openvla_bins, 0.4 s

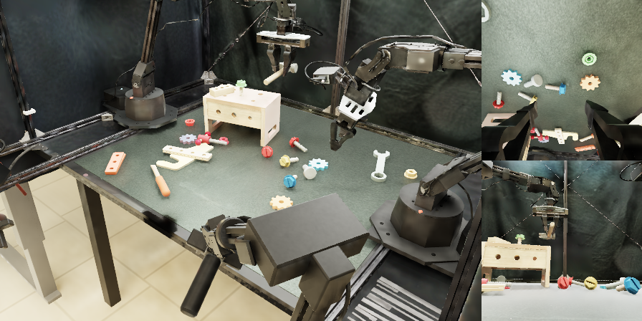R 221 -46 958, -30 71 64, -49 46 -74, 57. L 117 -259 1248, 5 87 49, -86 -21 46, 15. Camera 604, -1 -87 -50

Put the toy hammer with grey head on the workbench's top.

128 128 128 128 128 128 255 100 162 138 128 119 123 0
